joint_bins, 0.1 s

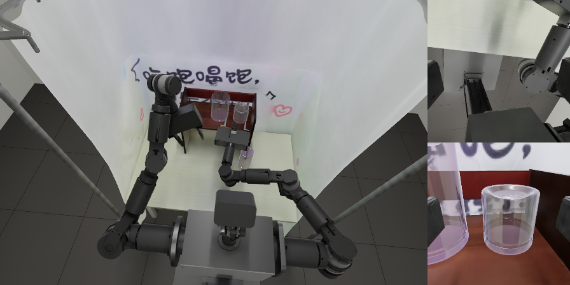R joints -18 115 158 54 -4 -90 -69, 609 -17 361, 99 -13 -2, -13 -99 0, 85. L joints -42 111 10 17 -133 133 -39, 388 174 479, -6 -35 -93, 24 -91 33, 85. Camera -183 49 1310, 56 3 -83, 9 -100 2

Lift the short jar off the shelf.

127 128 128 121 127 134 129 254 128 128 128 128 128 128 128 255
